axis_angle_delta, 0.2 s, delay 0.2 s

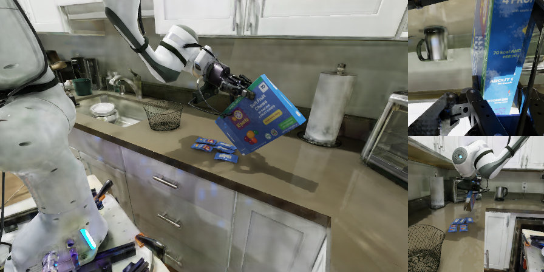R 523 -170 275, 19 -93 -32, 98 18 5, 39. Camera -19 -499 430, 63 64 -44, 72 -70 2

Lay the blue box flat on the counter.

position: 0.3 0.1 0.0; rotation: -0.23 -0.22 0.95 2.5; gripper: 3.8
